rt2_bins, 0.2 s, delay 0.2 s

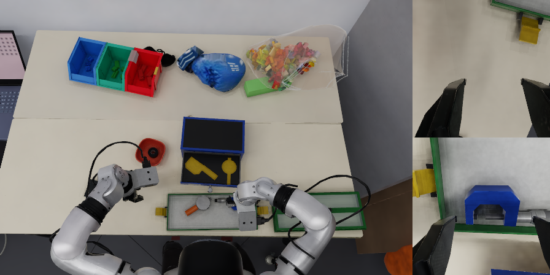R 237 -97 55, 0 1 -100, -10 100 1, 63. L 254 207 106, 2 -24 -97, -96 -27 5, 45. Camera 63 20 1018, 37 0 -93, 3 -100 2

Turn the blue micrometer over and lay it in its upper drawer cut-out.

0 128 128 123 128 128 128 58 128 128 128 128 128 128 114
